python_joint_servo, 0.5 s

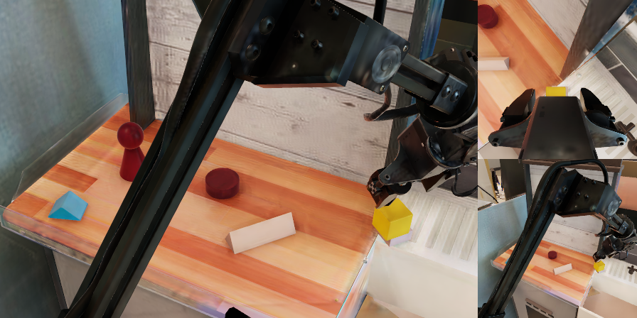R joints -22 37 0 39 52 -101, 407 -79 80, 30 40 -86, 81 -59 1, 56. Camera -124 -192 530, 67 39 -63, 50 -87 0
arm.servo_j([-0.384, 0.641, -0.007, 0.689, 0.909, -1.756])
arm.gripper.move(0.056)

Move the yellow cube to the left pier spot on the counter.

arm.servo_j([-0.378, 0.718, 0.011, 0.737, 0.823, -1.807])
